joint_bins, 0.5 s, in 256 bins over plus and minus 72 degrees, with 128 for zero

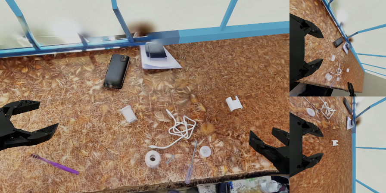R joints 6 -19 -15 -136 7 71 45, 457 -306 81, 71 27 -65, 35 -94 0, 73. L joints 26 25 49 -156 5 72 -70, 322 344 185, 66 -40 -64, -52 -85 -1, 89. Camera 165 22 740, 45 11 -89, 23 -97 0

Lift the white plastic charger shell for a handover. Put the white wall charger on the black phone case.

106 124 145 154 127 123 127 177 107 143 69 144 129 126 162 223
